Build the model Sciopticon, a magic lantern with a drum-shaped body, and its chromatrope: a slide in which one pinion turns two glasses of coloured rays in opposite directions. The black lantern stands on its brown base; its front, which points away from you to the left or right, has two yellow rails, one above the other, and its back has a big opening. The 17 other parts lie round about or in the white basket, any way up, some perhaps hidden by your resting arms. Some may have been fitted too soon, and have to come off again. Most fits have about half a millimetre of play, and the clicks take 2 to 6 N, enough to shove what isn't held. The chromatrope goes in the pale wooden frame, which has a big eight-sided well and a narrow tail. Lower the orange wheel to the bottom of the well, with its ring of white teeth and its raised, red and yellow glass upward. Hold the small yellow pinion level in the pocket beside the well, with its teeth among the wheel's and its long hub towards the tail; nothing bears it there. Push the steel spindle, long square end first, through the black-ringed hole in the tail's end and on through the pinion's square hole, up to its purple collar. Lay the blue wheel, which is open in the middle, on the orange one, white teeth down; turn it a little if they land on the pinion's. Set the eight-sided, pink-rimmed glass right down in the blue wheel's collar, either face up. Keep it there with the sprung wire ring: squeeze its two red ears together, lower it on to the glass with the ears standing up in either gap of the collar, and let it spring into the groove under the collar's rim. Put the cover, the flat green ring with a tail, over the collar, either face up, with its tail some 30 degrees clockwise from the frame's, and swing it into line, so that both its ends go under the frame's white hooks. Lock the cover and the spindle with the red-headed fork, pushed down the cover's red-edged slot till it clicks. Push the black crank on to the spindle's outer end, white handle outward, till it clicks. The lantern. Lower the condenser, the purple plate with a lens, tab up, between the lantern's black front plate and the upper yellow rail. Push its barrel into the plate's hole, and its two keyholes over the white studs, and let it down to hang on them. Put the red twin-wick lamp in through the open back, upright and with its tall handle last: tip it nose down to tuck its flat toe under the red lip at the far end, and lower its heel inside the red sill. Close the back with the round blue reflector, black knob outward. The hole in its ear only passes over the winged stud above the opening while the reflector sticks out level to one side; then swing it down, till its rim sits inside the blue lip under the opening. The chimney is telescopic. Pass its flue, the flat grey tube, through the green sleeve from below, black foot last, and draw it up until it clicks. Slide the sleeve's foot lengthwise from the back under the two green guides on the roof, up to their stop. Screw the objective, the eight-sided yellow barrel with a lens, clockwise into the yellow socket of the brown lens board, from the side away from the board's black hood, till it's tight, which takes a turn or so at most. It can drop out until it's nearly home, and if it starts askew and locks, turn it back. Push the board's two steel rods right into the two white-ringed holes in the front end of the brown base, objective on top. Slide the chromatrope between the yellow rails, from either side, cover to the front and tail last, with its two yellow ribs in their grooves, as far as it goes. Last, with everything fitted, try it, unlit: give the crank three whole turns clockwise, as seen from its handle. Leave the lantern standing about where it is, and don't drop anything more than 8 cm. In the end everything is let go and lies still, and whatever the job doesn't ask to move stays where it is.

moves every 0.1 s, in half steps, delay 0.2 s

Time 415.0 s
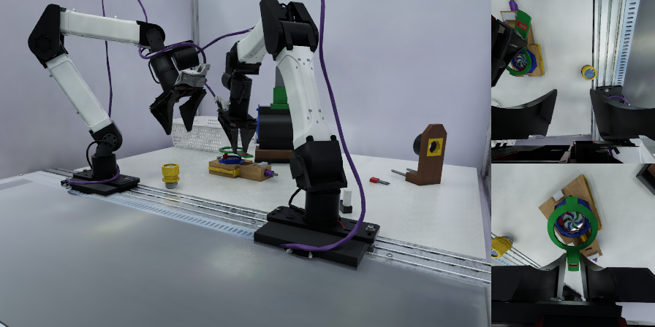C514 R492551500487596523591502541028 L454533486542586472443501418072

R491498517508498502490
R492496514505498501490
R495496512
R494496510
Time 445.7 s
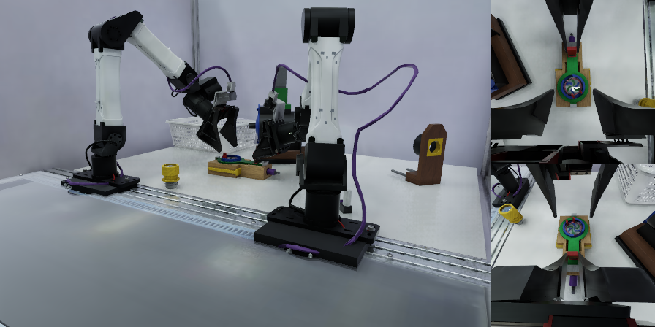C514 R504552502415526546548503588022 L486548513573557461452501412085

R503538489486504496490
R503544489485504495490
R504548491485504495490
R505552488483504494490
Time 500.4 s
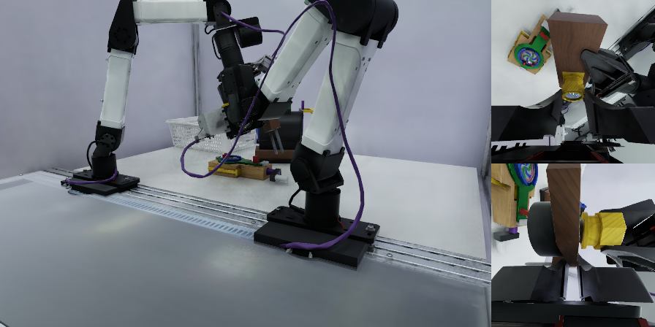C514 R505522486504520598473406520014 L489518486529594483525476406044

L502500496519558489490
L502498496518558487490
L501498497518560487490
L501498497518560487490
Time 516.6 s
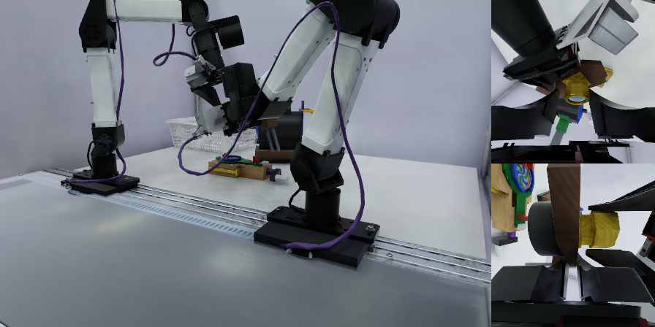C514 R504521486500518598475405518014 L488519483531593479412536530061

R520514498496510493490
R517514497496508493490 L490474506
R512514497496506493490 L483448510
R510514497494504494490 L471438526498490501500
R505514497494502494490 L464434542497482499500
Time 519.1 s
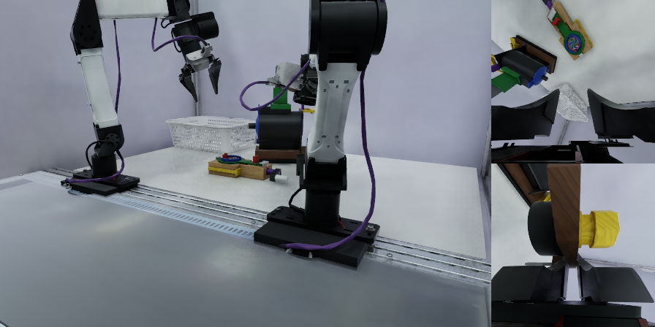C514 R555508492516525595524405521014 L469512516538592494412535468061

R536470546515488540490 L459498545492460502500
R538470549516490542490 L457500549492460502500
R538470552518490543490 L458500551492458502500
R532464551520490537490 L463500547492462502500
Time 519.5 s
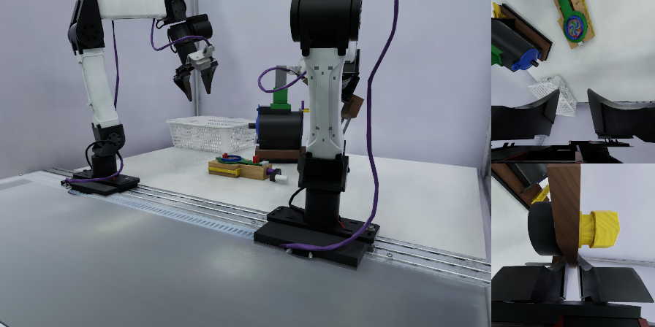C514 R568510497514529595545413520014 L463512525539592500421533449061

R537466555521492539490 L463500552492460502500
R539468558521492539490 L465500555492458502500
R532464558523492535490 L468496552494460501500
R537470559521494536490 L480490537497472499500
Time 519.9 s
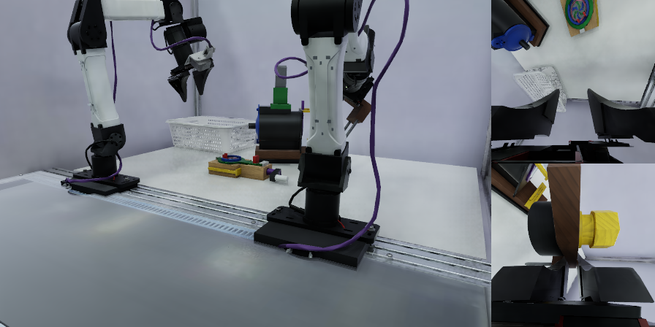C514 R576513501513532594560422518014 L457513531538592504430531436061

R534476561522494538490 L493486520500484500500
R530472559522494533490 L500484512502490499500
R532480562520496534490 L500484512502492499500
R533486564520496537490 L500488512500494500500
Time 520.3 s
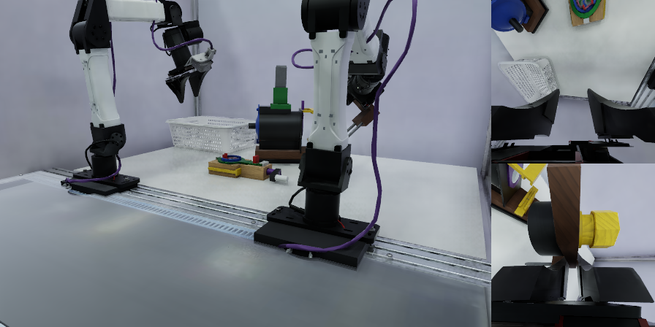C514 R586517509511532594576436513014 L454514536536593506439528426061

R528482563522494533490 L500488512500494500500
R529490564520496534490 L498490508
R528496563520496537490 L493496504
R523492566520496534490 L493498500
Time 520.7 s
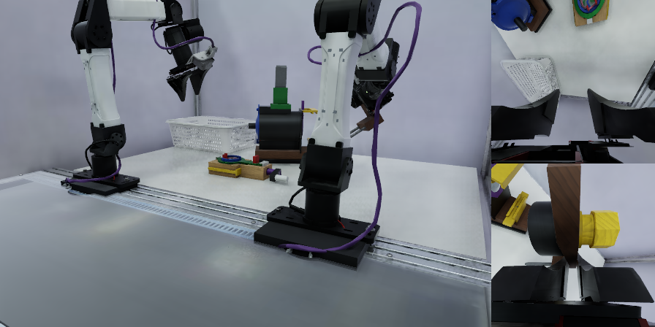C514 R593521517510532594585449508014 L454513537537593507440529425061

R523498570520496534490 L496500500
R520504569520496534490
R520506569520496534490
R517510571520496534490
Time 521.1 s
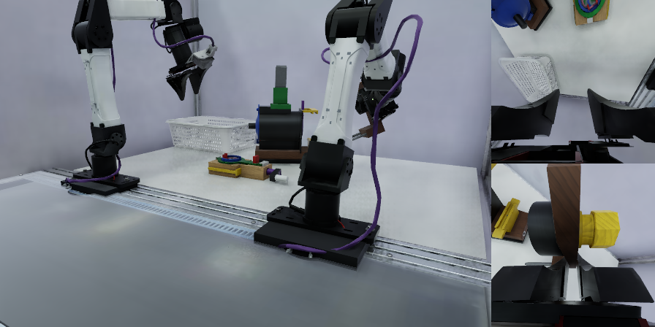C514 R599529525510533594594466502014 L454512537537593507442529424061

R516514570519498535490
R513512573519498533490
R502492555519494524490
R495496554519494521490
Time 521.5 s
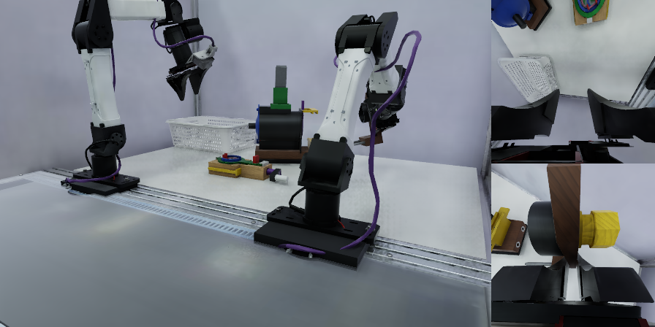C514 R604540534509533594599483496014 L454512537536593507442528424061

R486498555519494521490
R487500564520494518490
R487494549518494515490
R470490536517492509490
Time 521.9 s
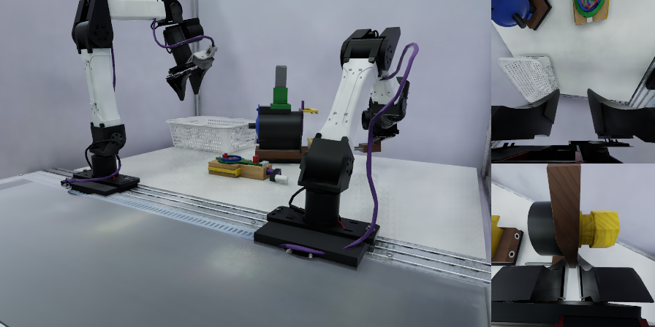C514 R607546539509533594600494493014 L454512537536593507442528424061

R463480529518492503490
R461472528520494498490
R464476521518494499490
R463490512512494500490
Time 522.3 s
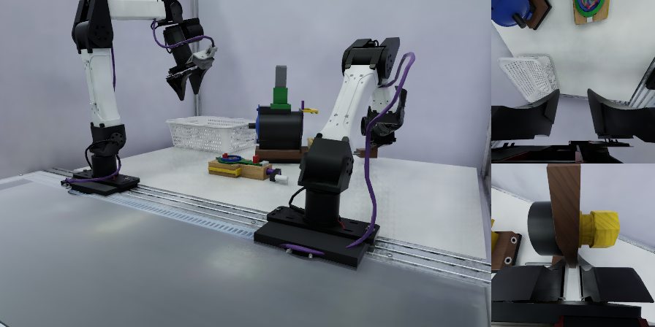C514 R606552544509532594600501490014 L454512537536593507442528424061

R467492508512494500490
R471492506512494500490
R469490507512494500490
R468488509512494500490
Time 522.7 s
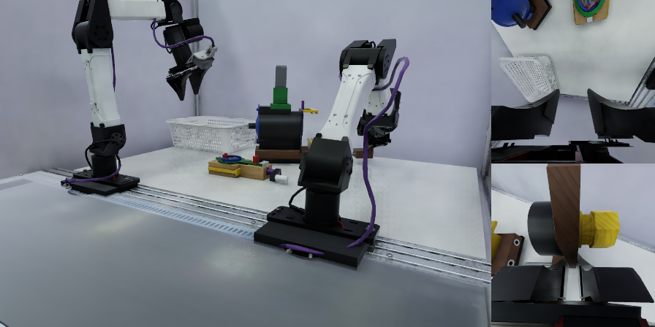C514 R603553544510530595599501490014 L454512537536593507442528424061

R467488510512494497490
R467484510512492497490
R473482509511492498490
R478478511512492500490
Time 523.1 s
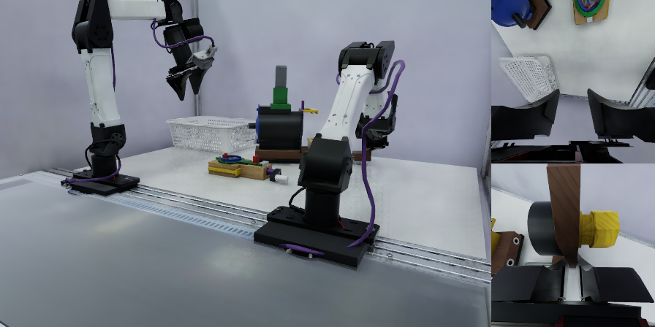C514 R601555544511530595599501488014 L454512537536593507442528424061

R483474510512492500490
R482474508512492500490
R482476508512492500490
R482478508511492498490
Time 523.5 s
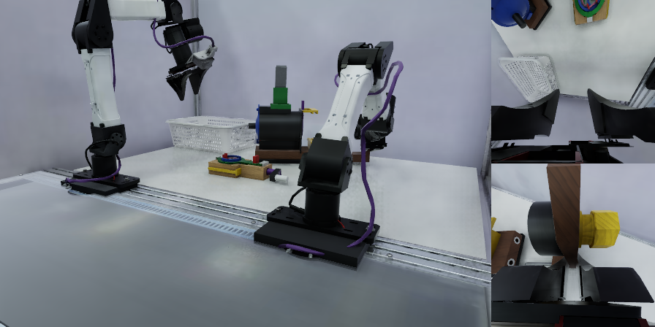C514 R601556544511530595599501488014 L454512537536593507442528424061

R482480508509492499490
R485482506506492499490
R490486503503494501490
R496490500
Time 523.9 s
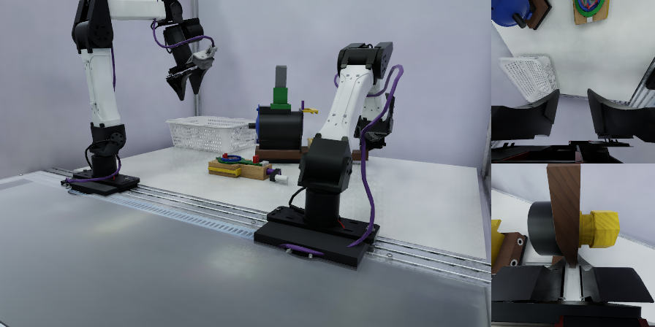C514 R600555545510527596599501489014 L454512537536593507442528424061

R501492497
R503492498
R503494498
R503494498
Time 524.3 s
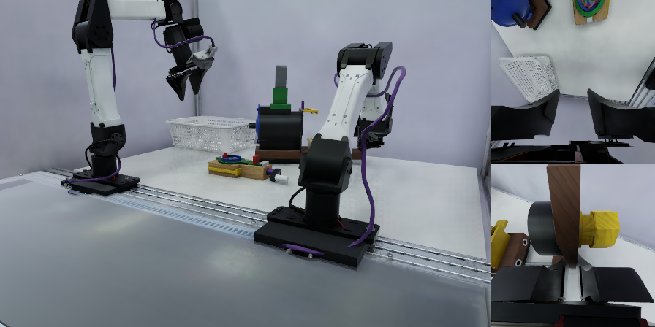C514 R598554546507525597600501492014 L454512537536593507442528424061

R503494498
R503494498
R503494498
R503494498
R503492501
R503490501
R503488501
R504488502
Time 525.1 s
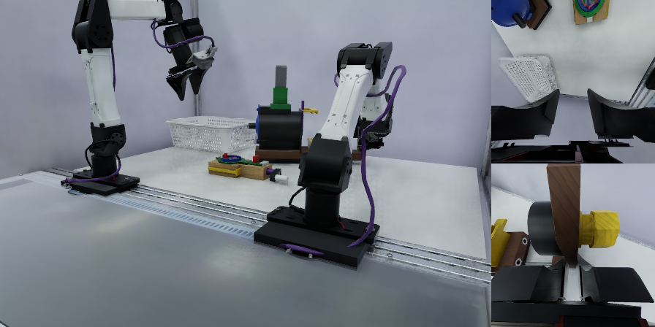C514 R598555545507526596600502492014 L454512537536593507442528424061

R504488502
R504492502
R503496501
hold
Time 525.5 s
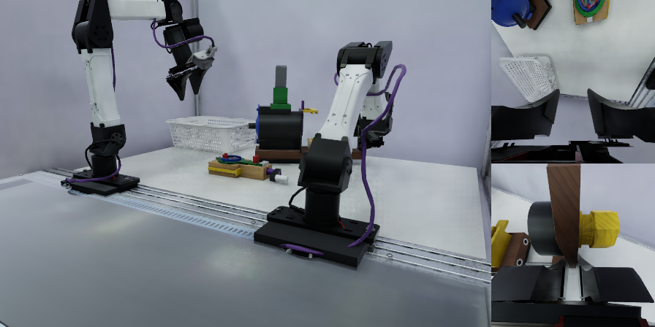C514 R598554545507526596600502493014 L454512537536593507442528424061

hold
R499498503
R495498503503500498490
R491498505
R489498504504500500490
R487498505
R482498506505500501490
R484500505
R487502501
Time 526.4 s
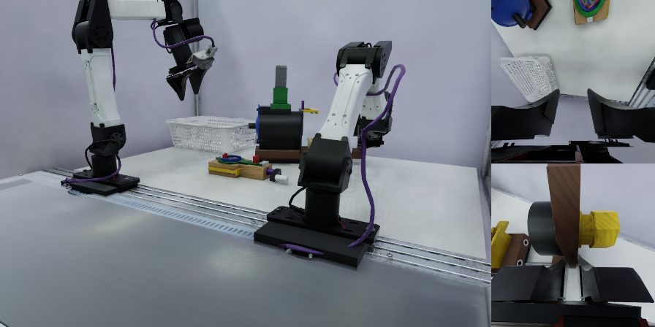C514 R597553546507526596600502492014 L454512537536593507442528424061

R491502501
R493502500
R493502500
R493502500
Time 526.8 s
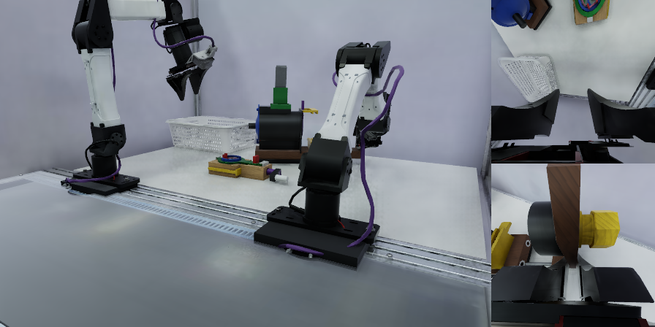C514 R596553546507525597600502492014 L454512537536593507442528424061

R493502500
R496500500
R498496501
hold
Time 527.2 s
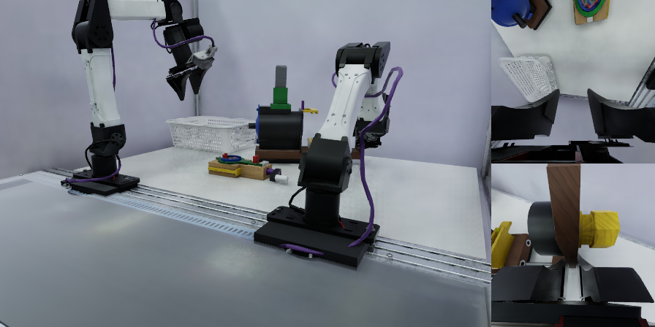C514 R596554546507525597600503492014 L454512537536593507442528424061

hold
hold
hold
hold
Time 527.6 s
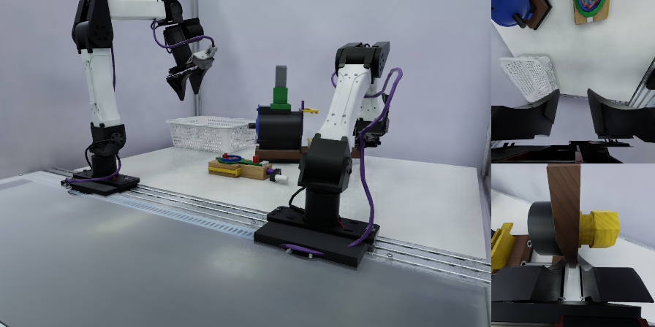C514 R595553546507524597600502492014 L454512537536593507442528424061

hold
R498504501
R496504500
R494504501
R492504502
R488502503500498500490
R486502504
R484502505500496500490
R482500506
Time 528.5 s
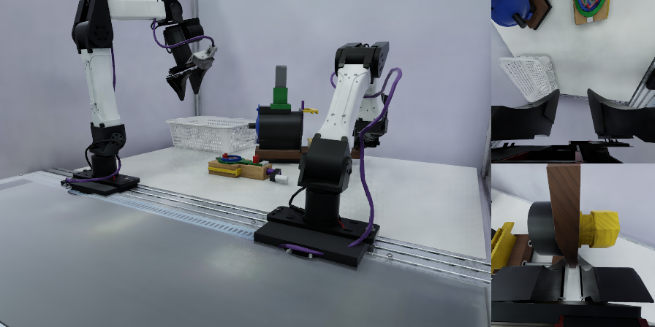C514 R594554546507524597600503493014 L454512537536593507442528424061

R489498504
R492500502
R493500504
R495500503
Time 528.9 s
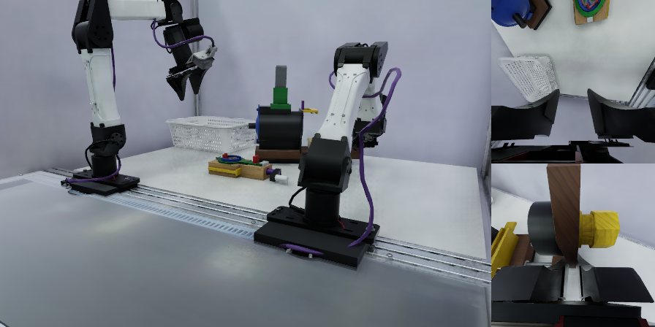C514 R593554547506524597600503493014 L454512537536593507442528424061

R495500503
R495500503
R495500503
R495500503
R495500503
R495500503
R495500503
R495500503
R495500503
R495500503
R497500502
R497500502
R492502502
R489502502
R488502503501498502490
R483502503
R478504502
R472504503
R467504503
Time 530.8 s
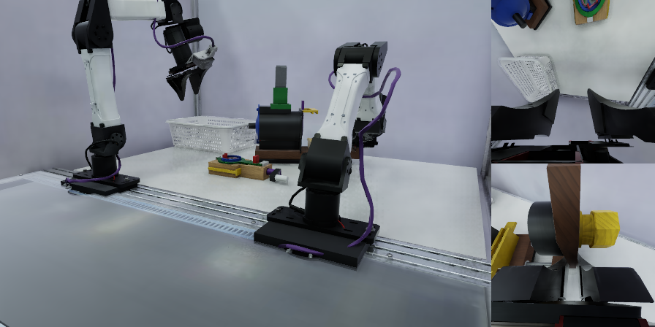C514 R593553547506524597600502493014 L454512537536593507442528424061

R462504506499494503490
R456506508499494503490
R453506507500492504490
R463506504500496504490
